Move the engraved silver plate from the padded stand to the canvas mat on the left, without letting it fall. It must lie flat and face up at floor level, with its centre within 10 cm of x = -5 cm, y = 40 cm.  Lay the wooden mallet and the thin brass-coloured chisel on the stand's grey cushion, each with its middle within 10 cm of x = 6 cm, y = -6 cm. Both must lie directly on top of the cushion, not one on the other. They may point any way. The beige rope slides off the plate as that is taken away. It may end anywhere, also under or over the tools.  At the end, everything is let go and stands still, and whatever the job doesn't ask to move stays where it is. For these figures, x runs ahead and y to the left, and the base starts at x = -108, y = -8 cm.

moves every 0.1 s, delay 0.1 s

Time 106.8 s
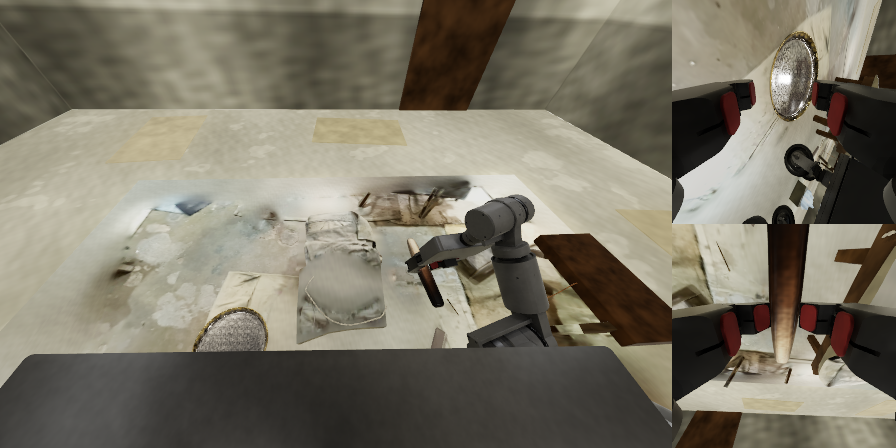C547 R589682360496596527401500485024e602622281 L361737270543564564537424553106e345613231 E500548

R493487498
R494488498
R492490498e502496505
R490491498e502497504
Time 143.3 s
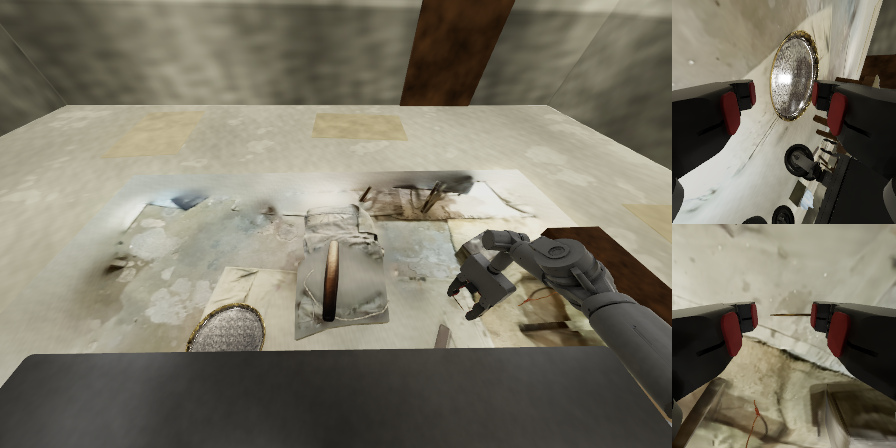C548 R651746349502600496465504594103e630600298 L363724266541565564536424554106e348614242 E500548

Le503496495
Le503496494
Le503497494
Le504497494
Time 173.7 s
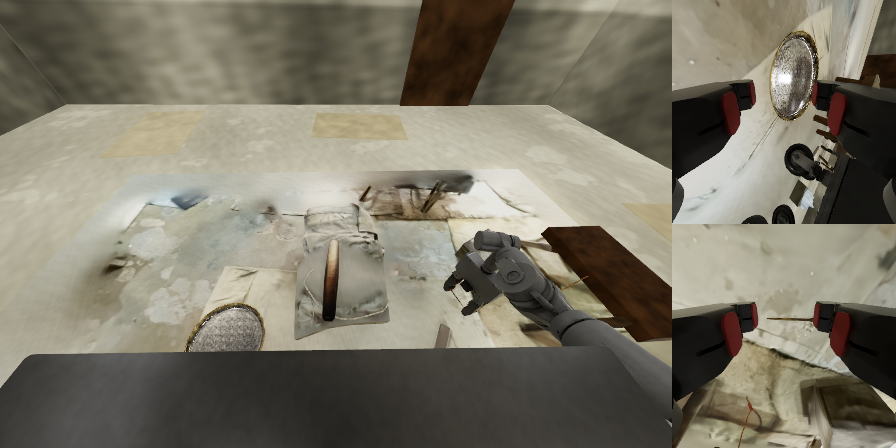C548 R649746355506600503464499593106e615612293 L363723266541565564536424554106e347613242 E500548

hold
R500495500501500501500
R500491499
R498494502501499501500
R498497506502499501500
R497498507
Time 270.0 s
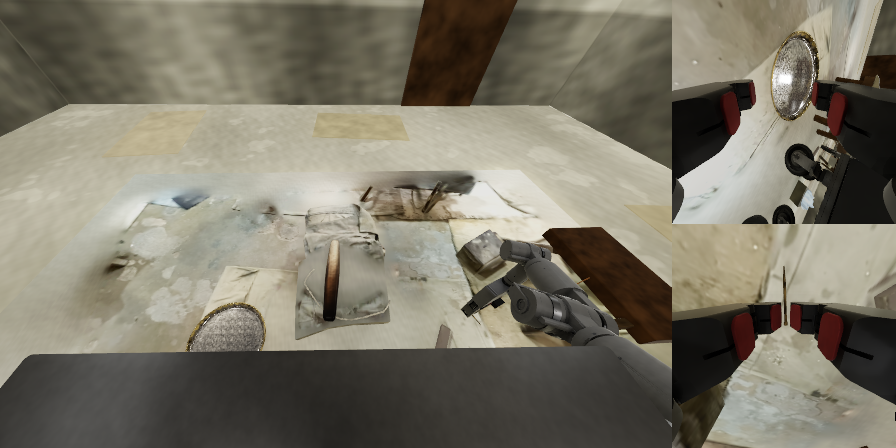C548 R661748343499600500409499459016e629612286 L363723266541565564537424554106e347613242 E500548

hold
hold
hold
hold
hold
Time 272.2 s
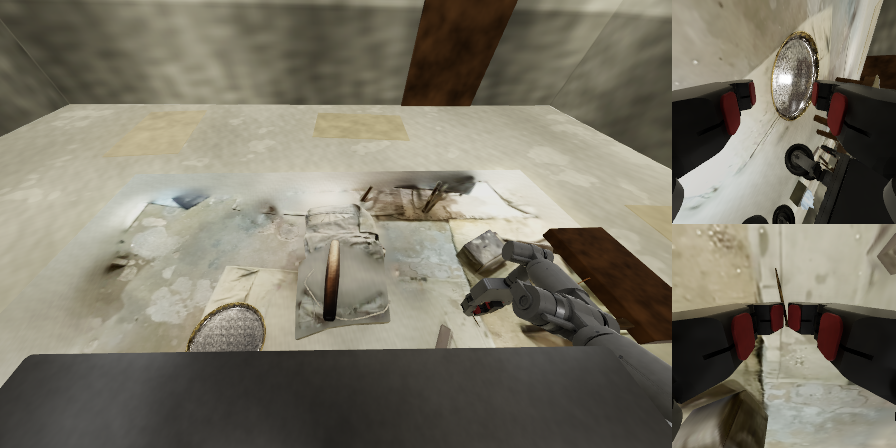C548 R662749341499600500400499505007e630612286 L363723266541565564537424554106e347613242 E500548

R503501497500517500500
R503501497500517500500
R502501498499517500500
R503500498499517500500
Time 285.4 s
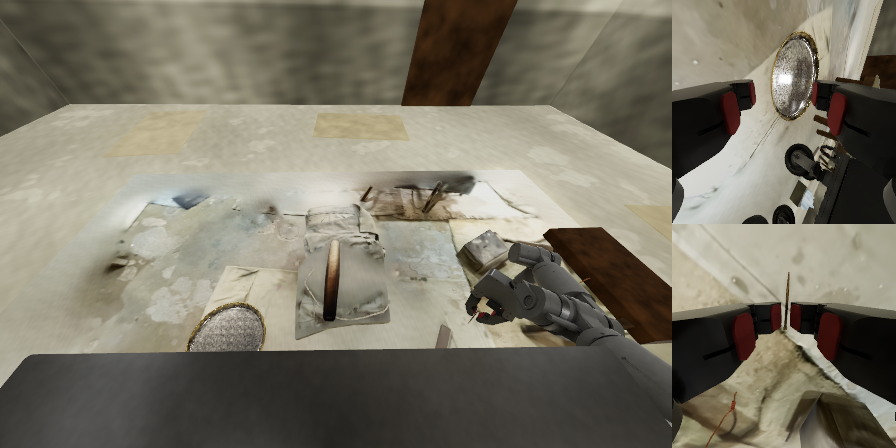C548 R666749338499600500432500574018e631613285 L363723265541565564537424554106e347613242 E500548

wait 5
R500500500500504500500
R500500500500508500500
R501501499500511500500
R501501499500513500500
R501500499500514500500
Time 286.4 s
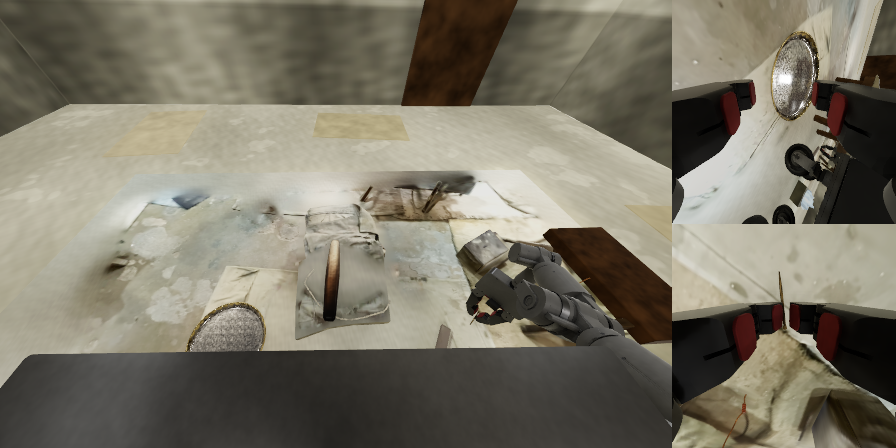C548 R666749338500600500445500583017e631613285 L363723265541565564537424554106e347613242 E500548

R501500498500514500500
R501500498500516500500
R501501498499517500500
R501501498499518500500
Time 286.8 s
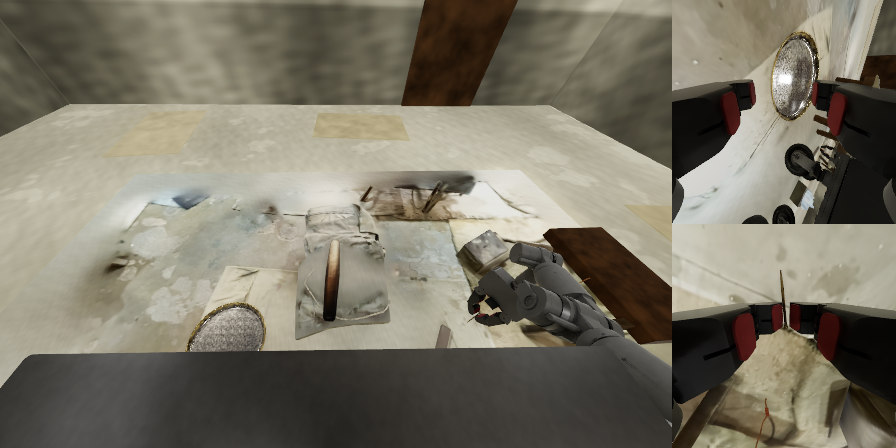C548 R666749338500600500463500593013e631613284 L363723266541565564537424554106e347613242 E500548

R502499500500518500500
R502500499500518500500
R501501498500519500500
R501500499500519500506
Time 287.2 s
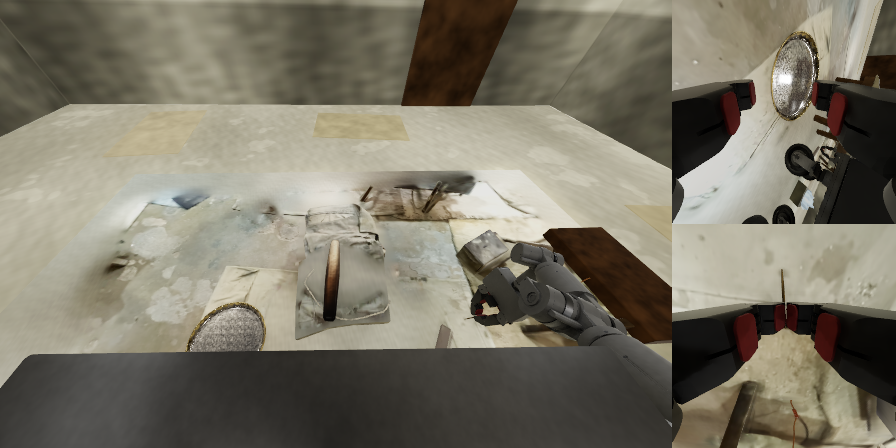C548 R667749337499600500490500599006e632613285 L363723265541565564537424554106e347613242 E500548

R501500498500519500507
R501500498500519500510
R501500498500518500508
R502501498500518500508
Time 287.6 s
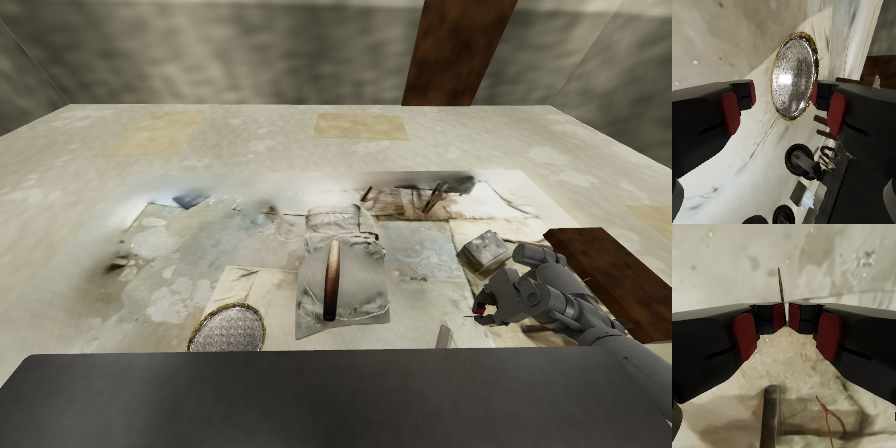C548 R667749336499600500522500598018e632613284 L363723265541565564537424554106e347613242 E500548

R501501498500517500508
R501500499500516500500
R501500499499515500500
R501500498499514500500
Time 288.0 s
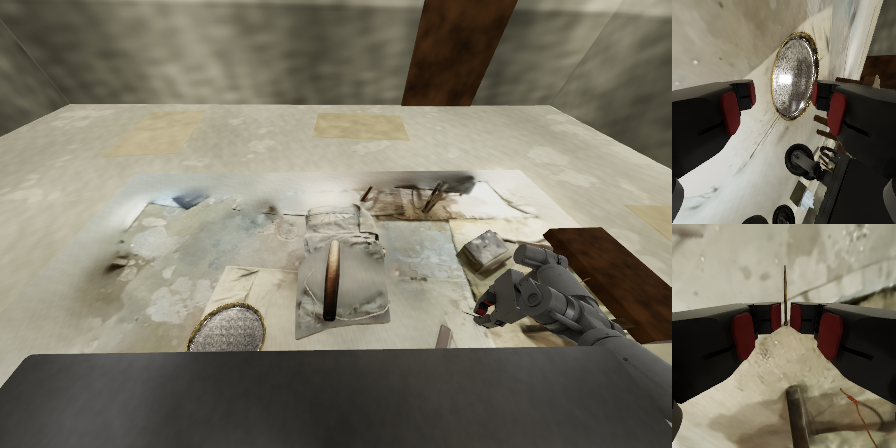C548 R668749335499600499545501589016e632614284 L363723266541565564537424554106e347613242 E500548

R501500500500513499500e499503498
R501501499500512500500
R500501498500510500500
R499500500500505500500
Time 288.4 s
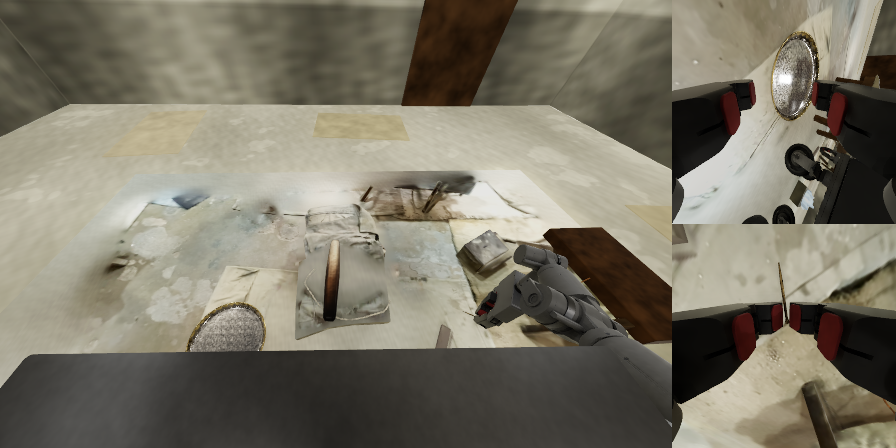C548 R669749336500600500560500580012e632613284 L363723265541565564537424554106e347613242 E500548

hold
hold
hold
hold
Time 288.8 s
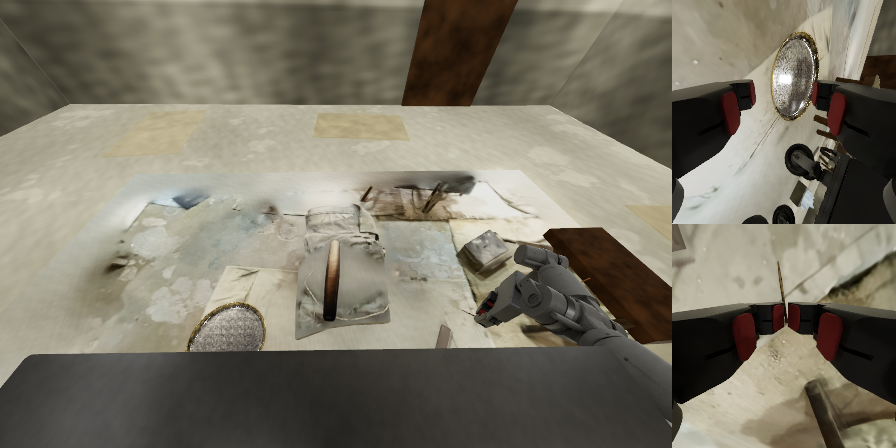C548 R669749335500600500561500579007e632614284 L363723265541565564537424554106e347613242 E500548

R500500500500500500505
hold
R500500500500500500505
R500501500500500500505
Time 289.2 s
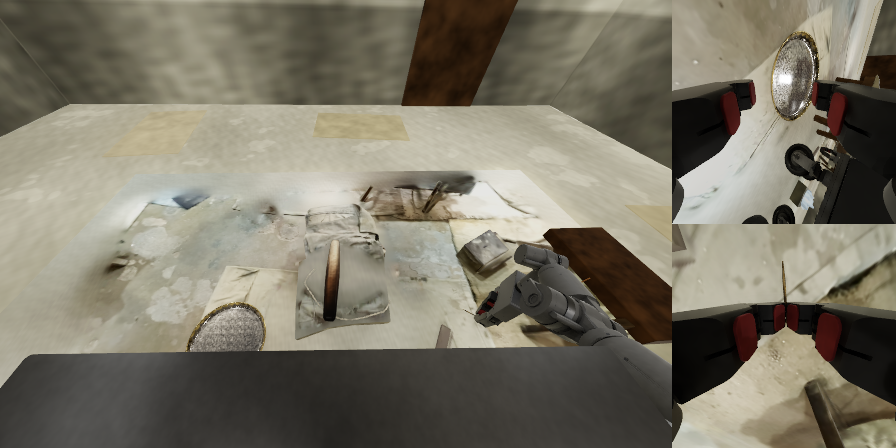C548 R669749336500600500561500579009e632613284 L363723265541565564537424554106e347613242 E500548

hold
hold
R500500500500500500506
R500500500500500500507
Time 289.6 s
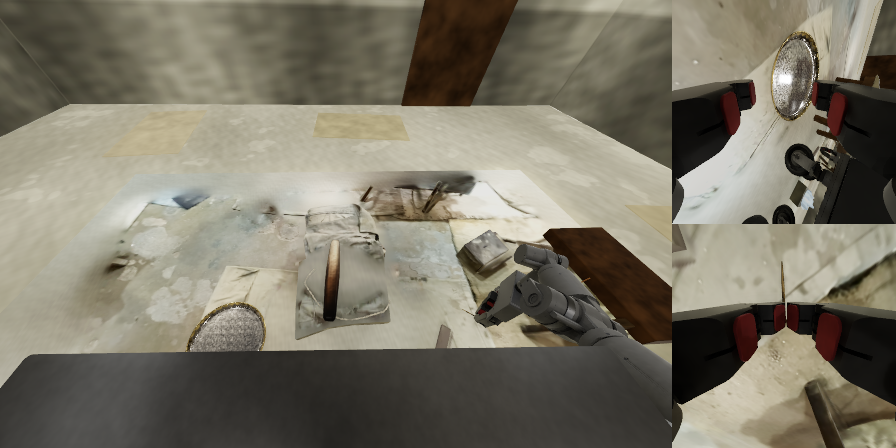C548 R668749335500600500561501579007e632613284 L363723265541565564537424554106e347613242 E500548

R500500500500500500506
R500500500500500500507
R501500500500500500507
R500500500500500500505
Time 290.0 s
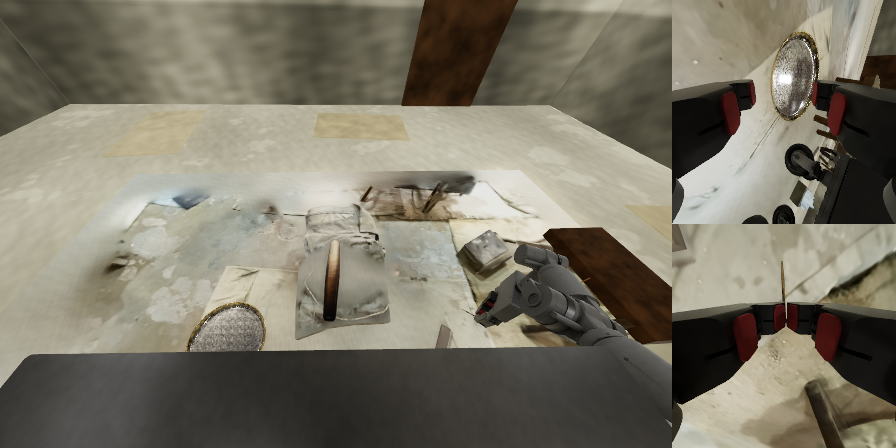C548 R668749335500600499561501579007e632613284 L363723265541565564537424554106e347613242 E500548

R499501500500500500505
R500500500500500500506
R501500500500500500506
R500500500500500500507
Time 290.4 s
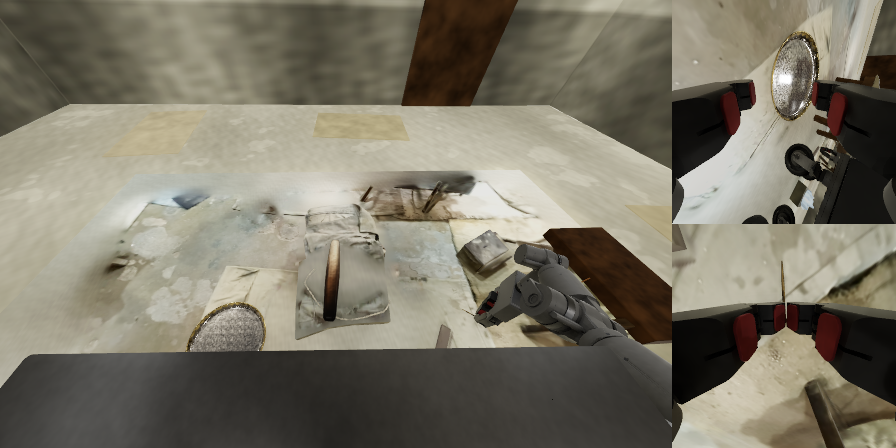C548 R668749335500600499561501579005e632613284 L363723265541565564537424554106e347613242 E500548

R500501500500500500510
R500501500500500500510
R500500500500500500508
R500500500500500500510
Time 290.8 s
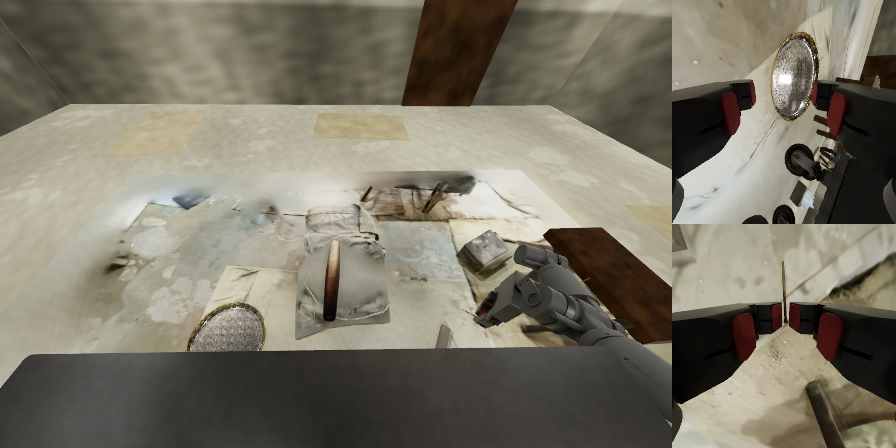C548 R668749335500600499561501579018e632613284 L363723265541565564537424554106e347613242 E500548

hold
hold
hold
hold
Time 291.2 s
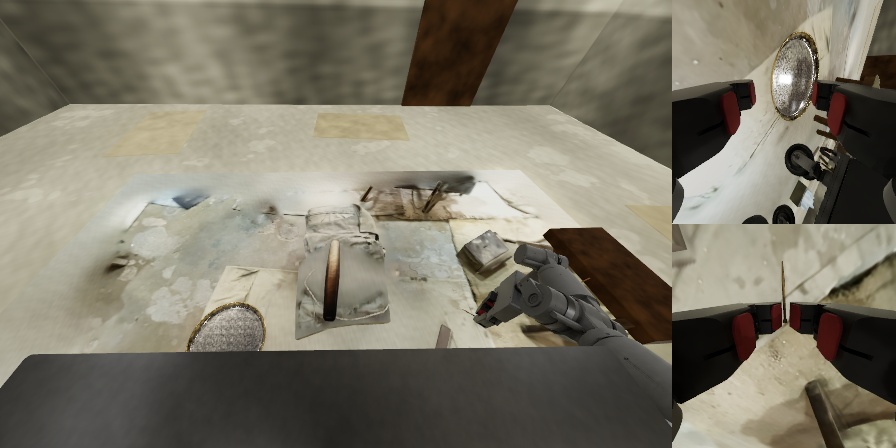C548 R668749335500600499561501579018e632613284 L363723265541565564537424554106e347613242 E500548

hold
hold
hold
hold
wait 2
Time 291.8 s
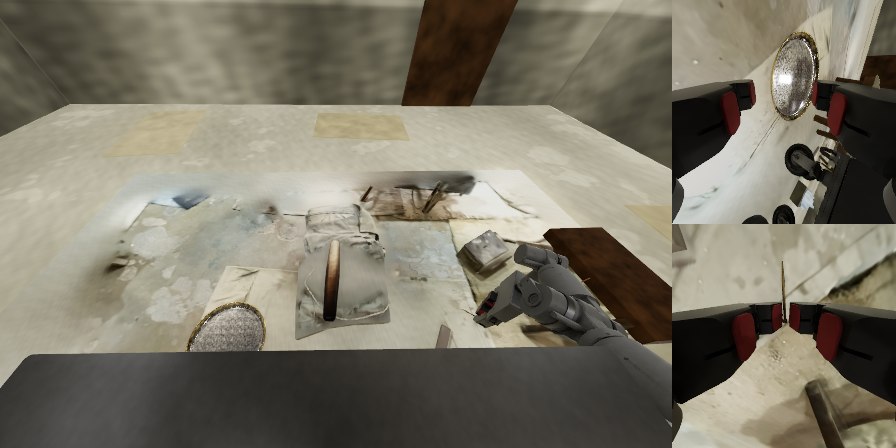C548 R668749335500600499561501579017e632613284 L363723265541565564537424554106e347613242 E500548

hold
hold
hold
hold
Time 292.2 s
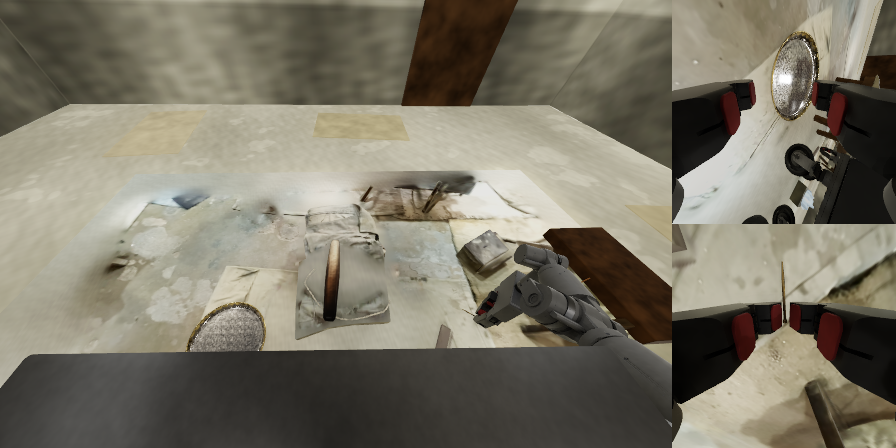C548 R668749335500600500561501579015e632613284 L363723265541565564537424554106e347613242 E500548

hold
hold
hold
hold
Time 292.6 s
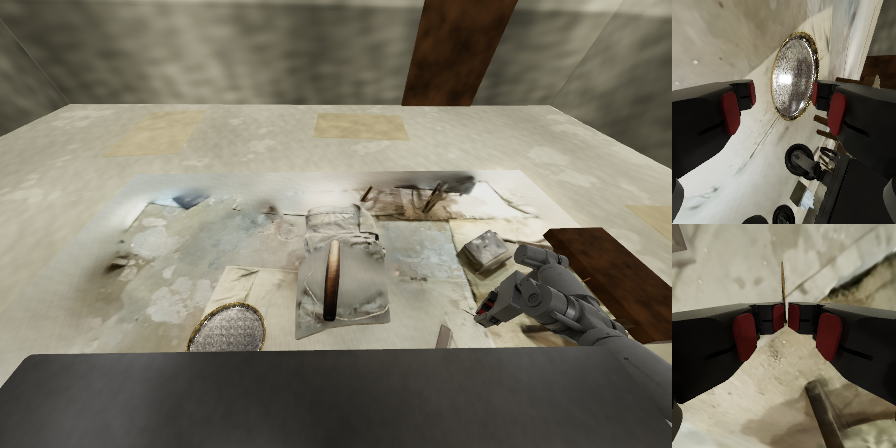C548 R668749335500600500561501579011e632613284 L363723265541565564537424554106e347613242 E500548

hold
hold
hold
hold
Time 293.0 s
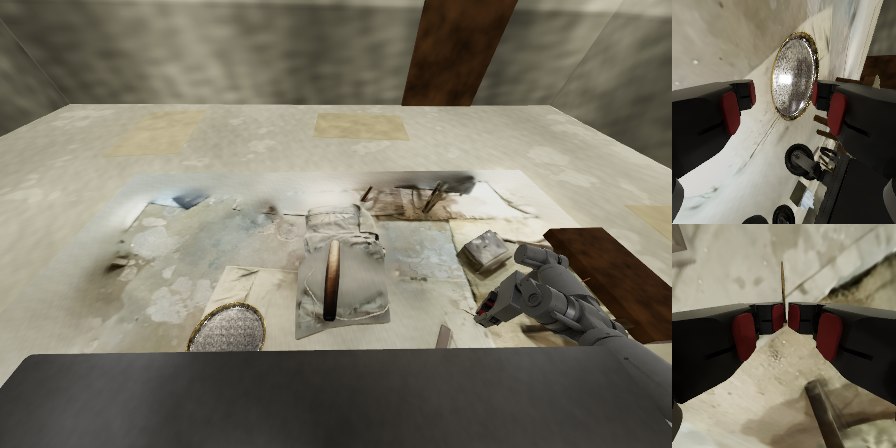C548 R668749336500600500561501579010e632613284 L363723265541565564537424554106e347613242 E500548

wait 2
R500499500500500500511
R500498500500500500512
R498499501500496500500
R495499502500492500500
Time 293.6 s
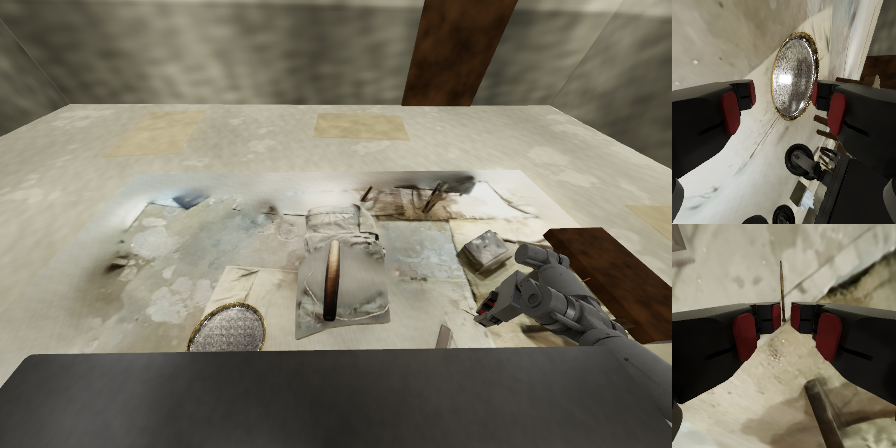C548 R668748336500600500560500580027e632614284 L363723265541565564537424554106e347613242 E500548

R490500505500490500500
R488500507500489500505
R491500505500492500511
R497501502500497500500
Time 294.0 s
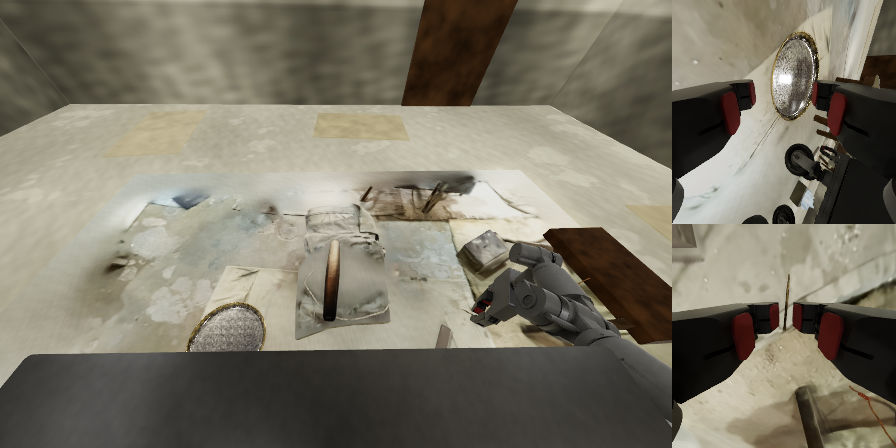C548 R664748338500600500548500587029e630614284 L363723265541565564537424554106e347613242 E500548

R499502500
R498501497500500500506
R497501494500500500511
R495501490
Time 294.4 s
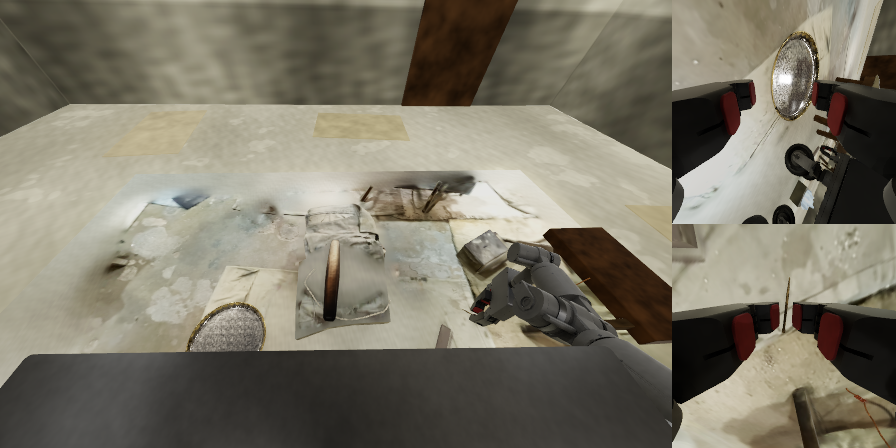C548 R664749337500600500548500588029e629615283 L363723265541565564537424554106e347613242 E500548

R493500488
R495500492500500500510
R495501492500500500511
R493501489
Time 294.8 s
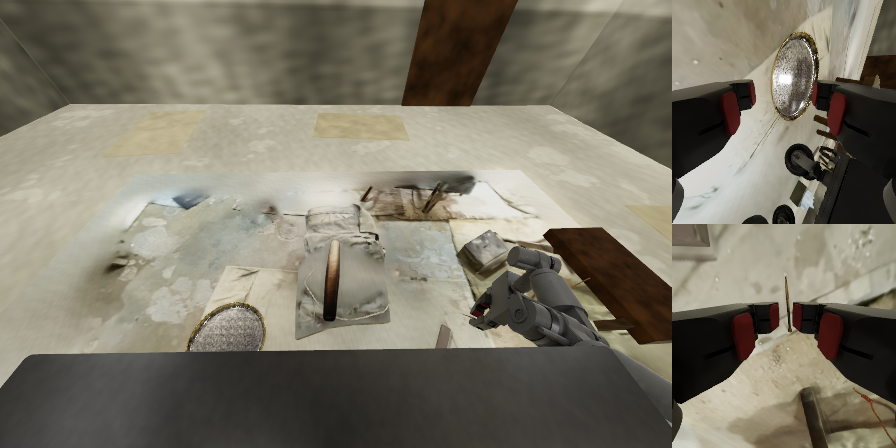C548 R662748334501600501548499588023e626620278 L363723265541565564537424554106e347613242 E500548

R493500489500500500505
R493502487499500501516
R494501490
R495500491
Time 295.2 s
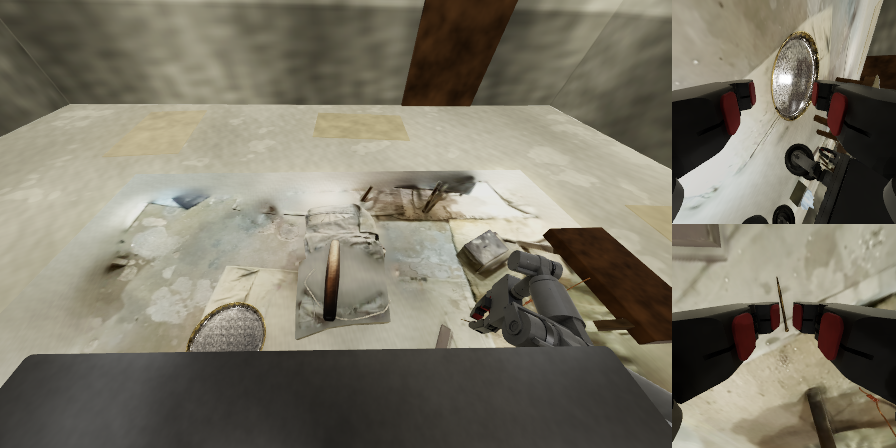C548 R660748329500600500548500588016e623624274 L363723265541565564537424554106e347613242 E500548

R495500491500500500507
R496501495500500500509
R497500496
R496500495
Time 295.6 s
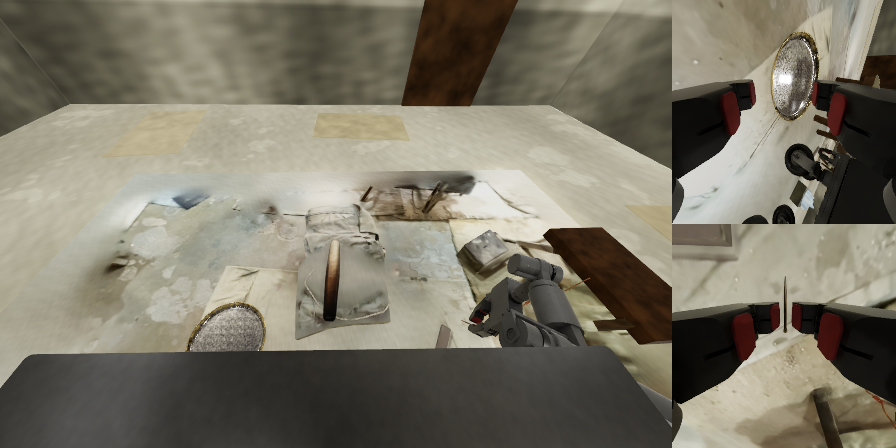C548 R658749327500600500548500588010e621626271 L363723265541565564537424554106e347613242 E500548

R496500494
R497500494
R497501494
R497501495500500500505
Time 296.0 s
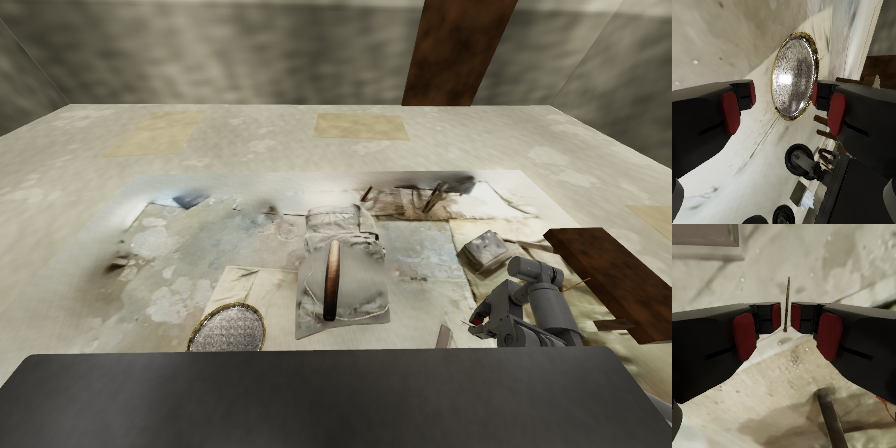C548 R657749325500600500548500588009e620627269 L363723265541565564537424554106e347613242 E500548

R497500496500500500508
R497500496
R498500496
R498500496500500500511
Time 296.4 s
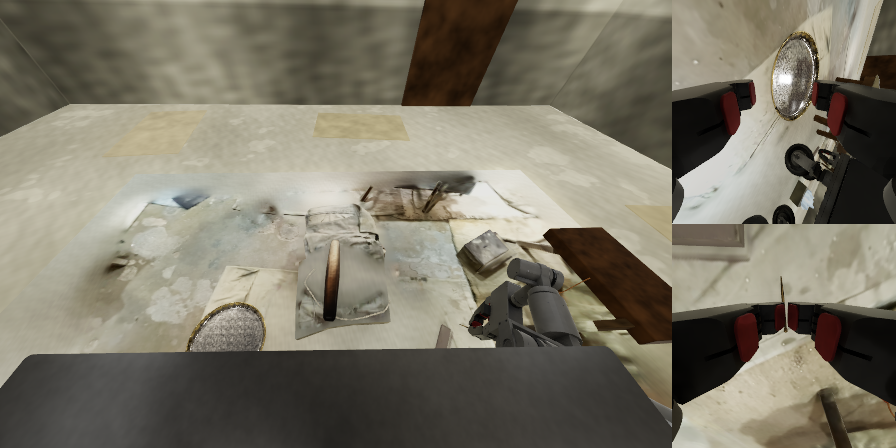C548 R656749323500600500548500588029e619628267 L363723265541565564537424554106e347613242 E500548

R497500496
R497500495
R498500497500500500506
R498500496499500500512
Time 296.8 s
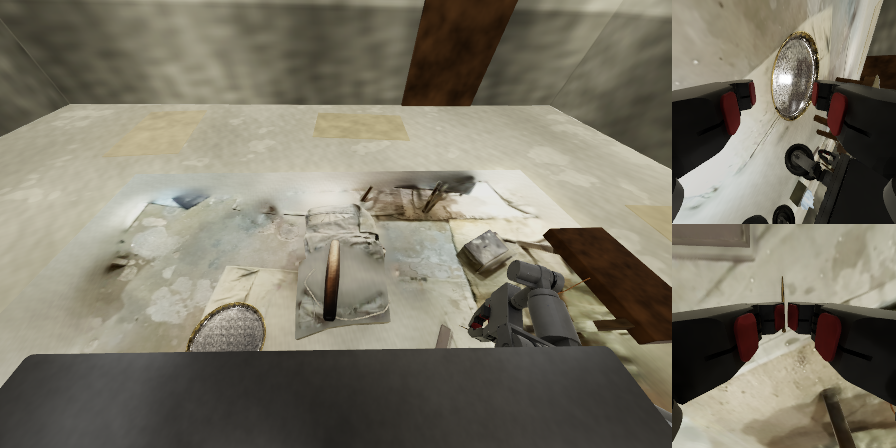C548 R655749321500600500548500588029e618629265 L363723265541565564537424554106e347613242 E500548

R498500496
R498500498
R499500499500500500510
hold
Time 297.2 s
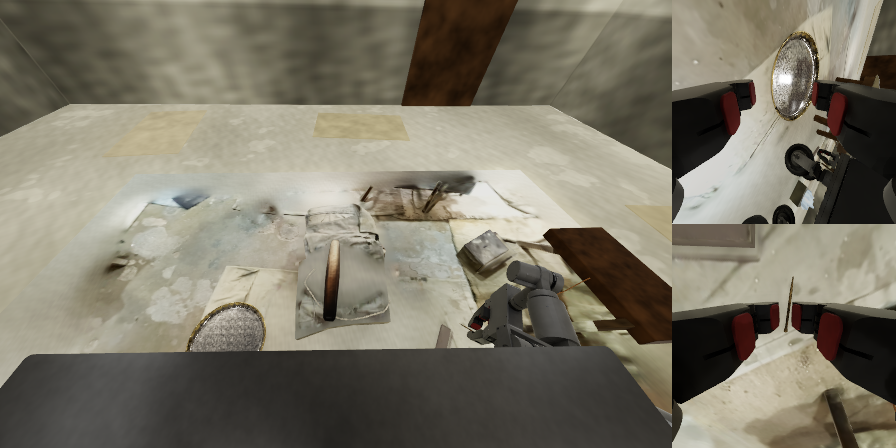C548 R655749320500600500548500588028e618630265 L363723265541565564537424554106e347613242 E500548

hold
R499500500500500501509
hold
hold
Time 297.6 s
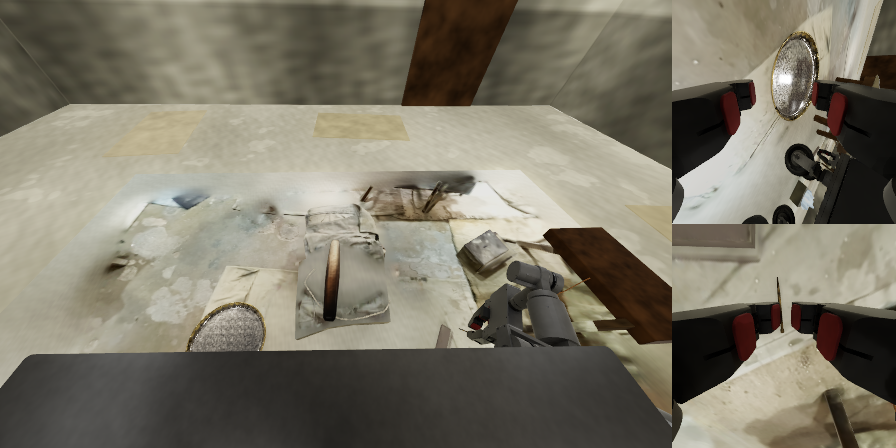C548 R654749320500600500548500588011e618630265 L363723265541565564537424554106e347613242 E500548

R500501500500500500510
hold
hold
R500500500500500500508
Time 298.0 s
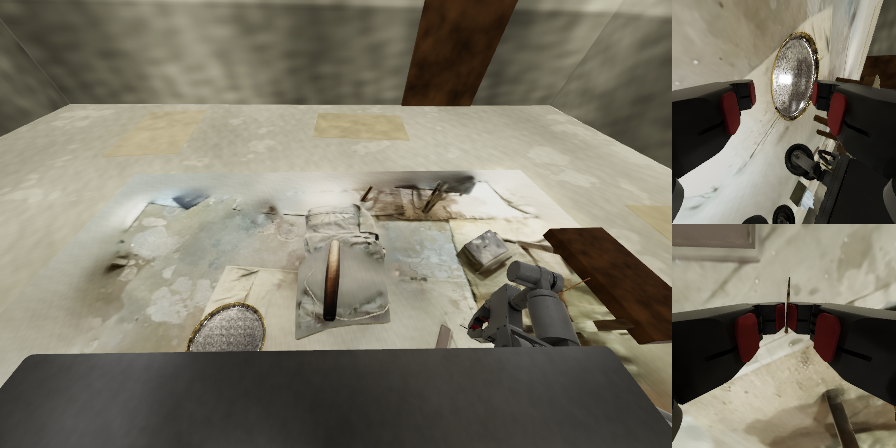C548 R654749320500600500548501588028e618630265 L363723265541565564537424554106e347613242 E500548

hold
hold
R500500500500500500505
R500500500500500500512
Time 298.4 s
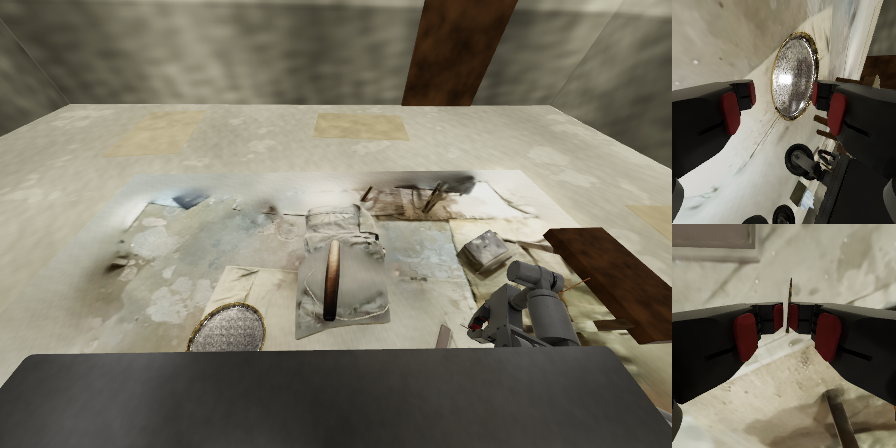C548 R654748320500600500548500588029e618629265 L363723265541565564537424554106e347613242 E500548

hold
hold
R500500500500500500511
hold
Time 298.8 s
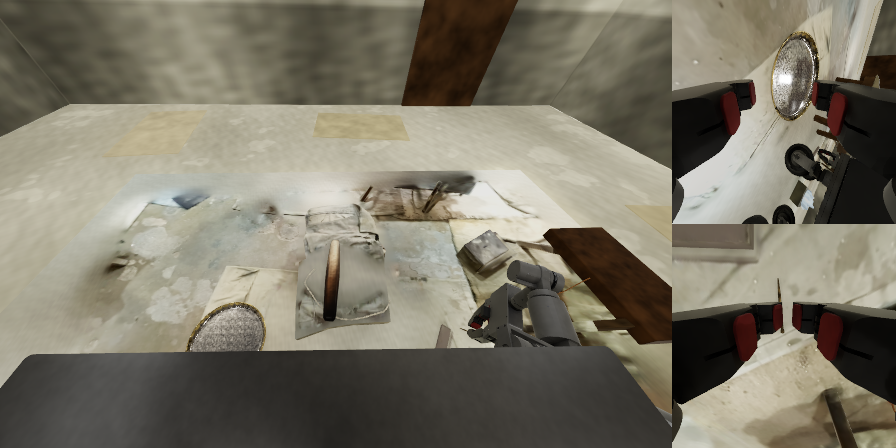C548 R655748321500600500548500588025e618629265 L363723265541565564537424554106e347613242 E500548

hold
R500501499500500500505
R500500500500500500514
hold
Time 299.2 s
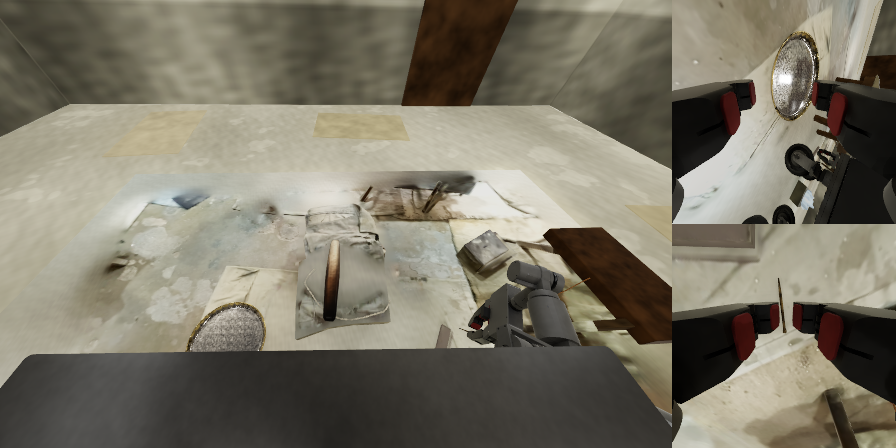C548 R655748320500600500548500588028e618630265 L363723265541565564537424554106e347613242 E500548

hold
R500501500500500500510
R500501500500500500510
hold
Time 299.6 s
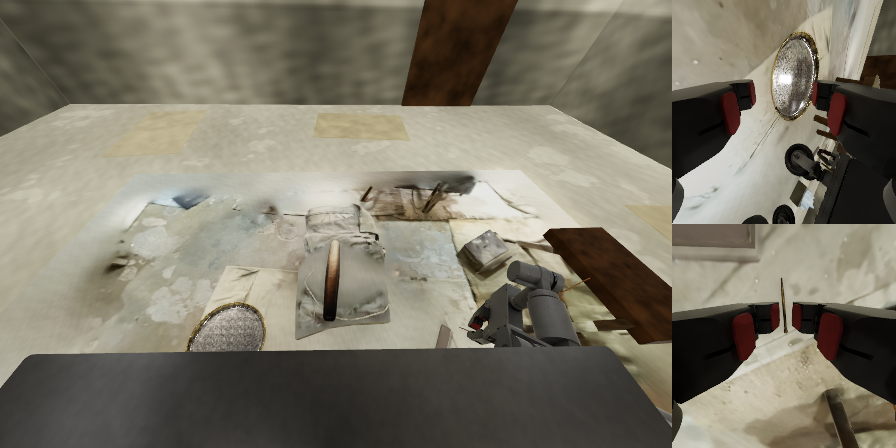C548 R655748320500600500548500588022e618630265 L363723265541565564537424554106e347613242 E500548

R500500500500500500506
R499500500500500500514
hold
hold
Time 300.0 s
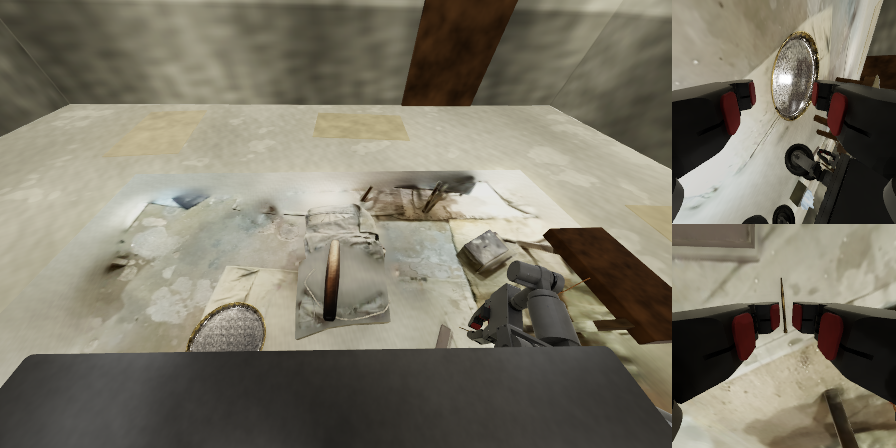C548 R655748321500600500548500588022e618630265 L363723265541565564537424554106e347613242 E500548

R500500500500500500508
R500500500500500500513
hold
hold
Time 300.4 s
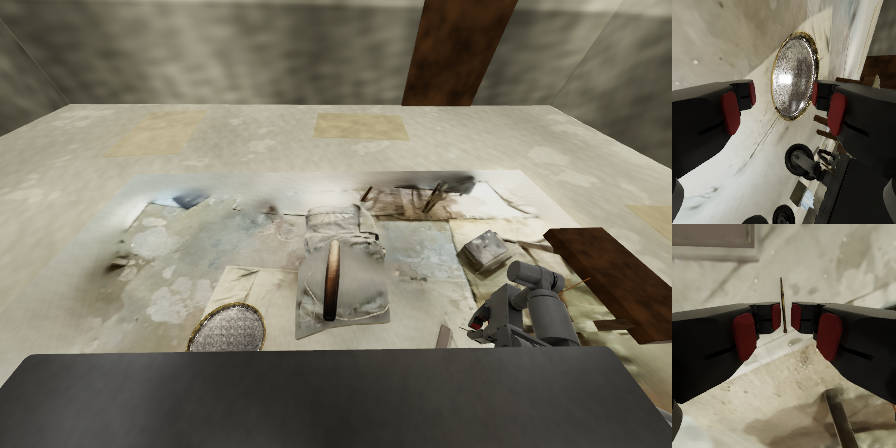C548 R655748321500600500548500588011e618630265 L363723265541565564537424554106e347613242 E500548

R500501500500500500509
hold
hold
R500500500500500500505
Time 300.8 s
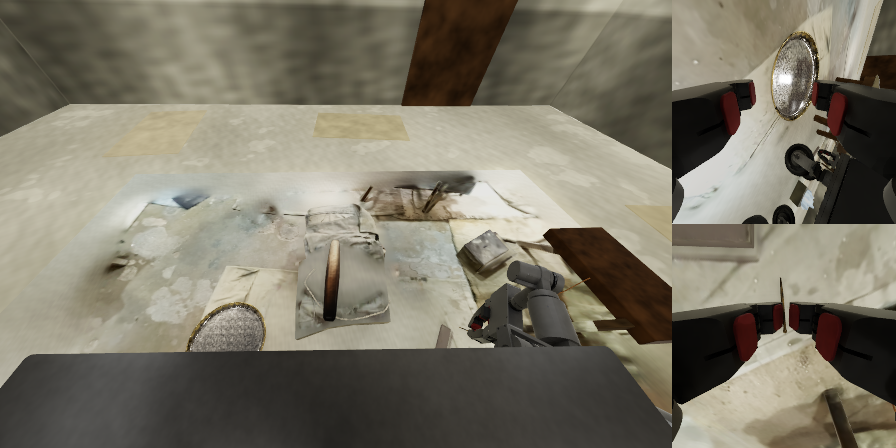C548 R655748321500600500548500588020e618630265 L363723265541565564537424554106e347613242 E500548

R500500500500500500508
hold
hold
R500500500500500500508
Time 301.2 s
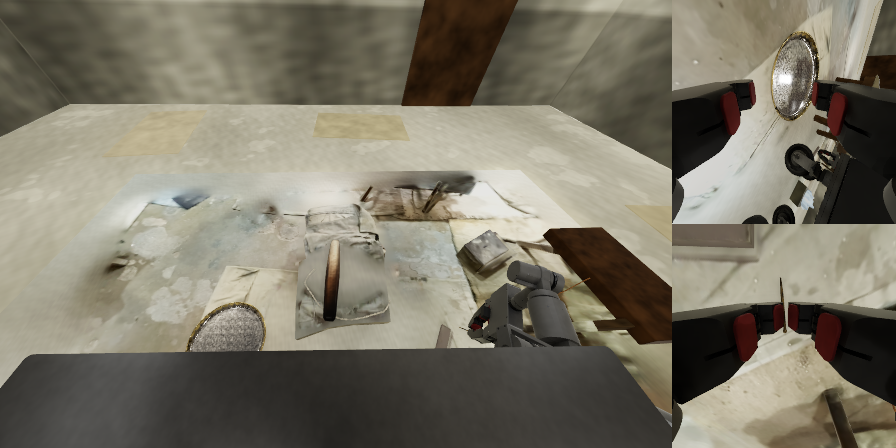C548 R655748321500600500548500588019e618630265 L363723265541565564537424554106e347613242 E500548

R500500500500500500509
hold
hold
R500501500500500500510
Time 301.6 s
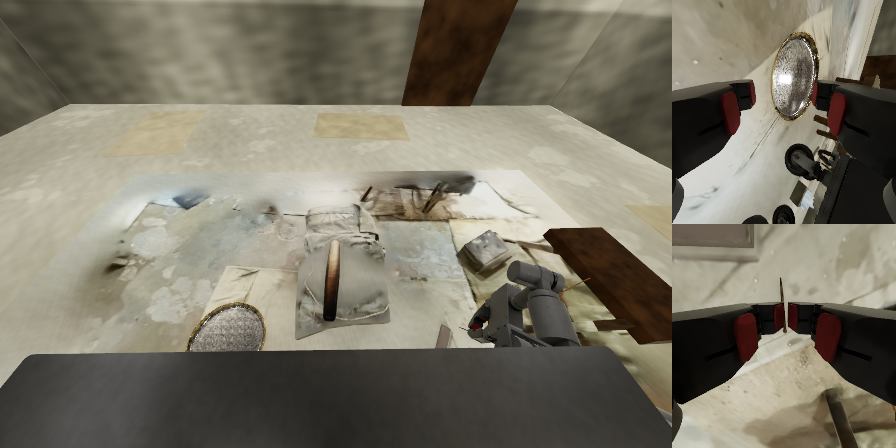C548 R655748321500600500548500588027e618630265 L363723265541565564537424554106e347613242 E500548

R500500500500500500511
hold
hold
R500501500500500500509
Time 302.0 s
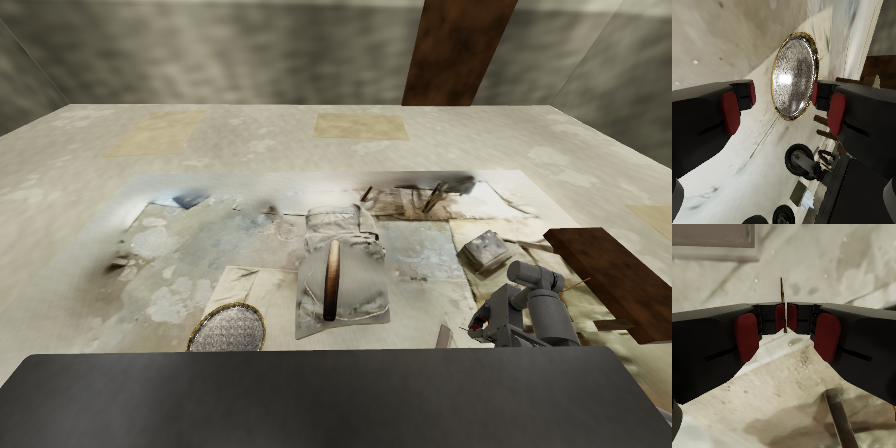C548 R655748320500600500548500588020e618630265 L363723265541565564537424554106e347613242 E500548

hold
hold
R500500500500500500505
R500500500500500500515
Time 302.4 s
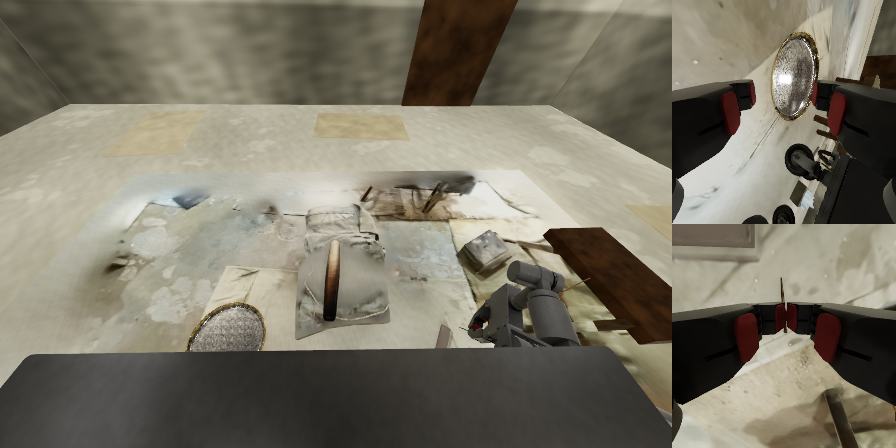C548 R655748320500600500547500588020e618630265 L363723265541565564537424554106e347613242 E500548

hold
hold
hold
R500500500500500500517
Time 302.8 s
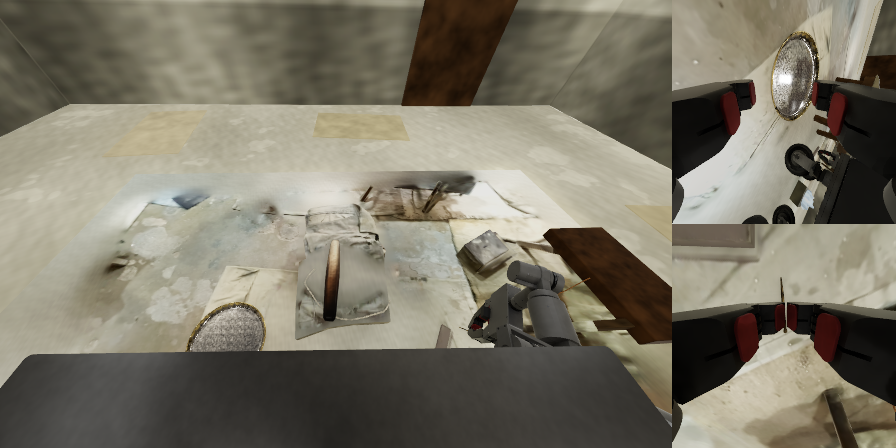C548 R655748321500600500548500588030e618630265 L363723265541565564537424554106e347613242 E500548

hold
hold
R500501499500500500509
R499501500500500500511
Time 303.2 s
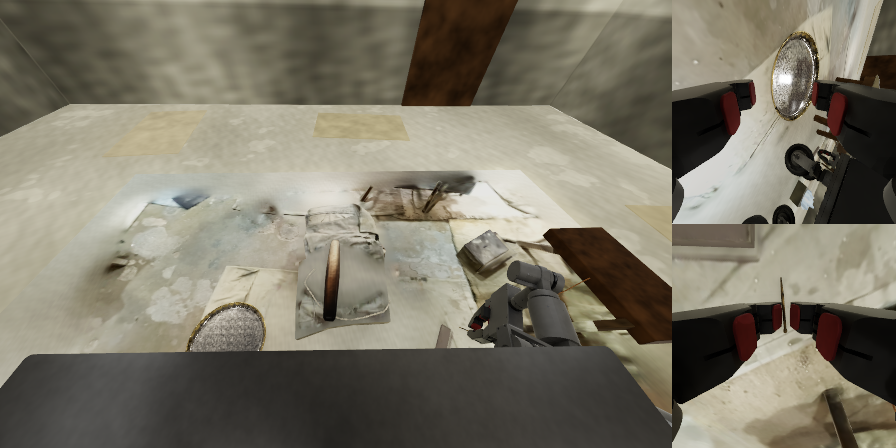C548 R655748320500600500548500588030e618630265 L363723265541565564537424554106e347613242 E500548

hold
hold
R500500499500500500514
hold
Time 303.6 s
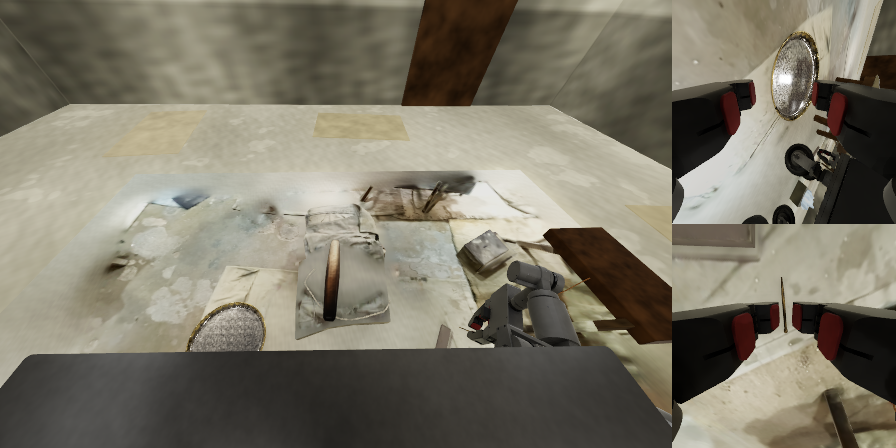C548 R655748320500600500547500588029e618630265 L363723265541565564537424554106e347613242 E500548

hold
R500500500500500500508
R500499500500500500527
R500497500500500500509
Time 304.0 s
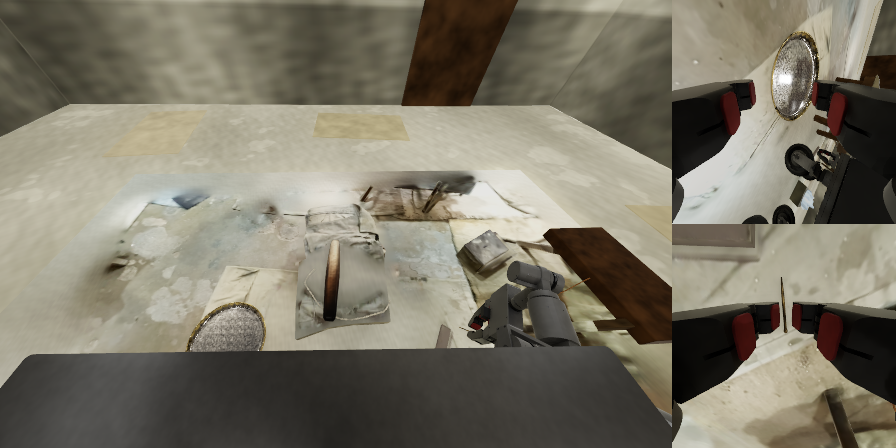C548 R655748320500600500547500588034e618630264 L363723265541565564537424554106e347613242 E500548

R500498500500500500517
R500499500500500500517
R498500497
R496501493
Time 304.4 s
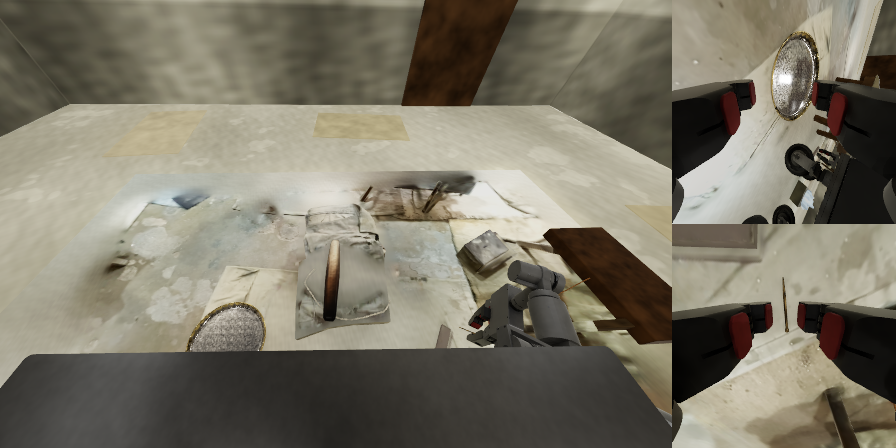C548 R654748320500600500548500588051e617630263 L363723265541565564537424554106e347613242 E500548

R494501490500498500500
R493501488
R494500489500498500505
R494500489
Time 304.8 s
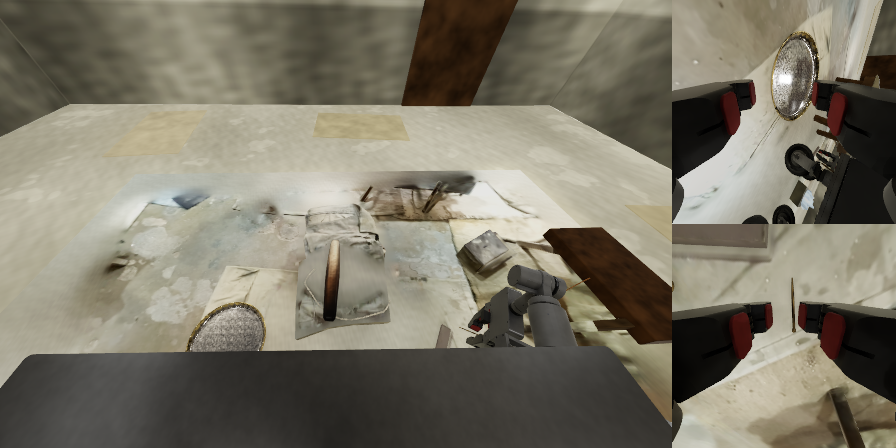C548 R652748316500600500546500589049e615632259 L363723265541565564537424554106e347613242 E500548

R493500488500498500500
R493500488500498500505
R493500487500498500500
R493500487
